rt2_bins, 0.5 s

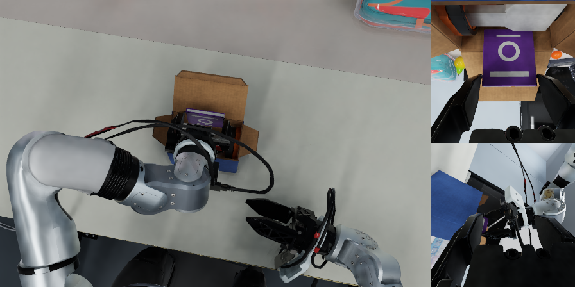R 210 -60 131, 7 99 10, -53 -5 85, 58. L 329 57 153, 75 10 -66, -14 99 0, 62. Camera 115 -26 899, 24 7 -97, 28 -96 0

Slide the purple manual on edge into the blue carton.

0 128 128 128 128 128 128 74 129 128 118 127 134 129 98
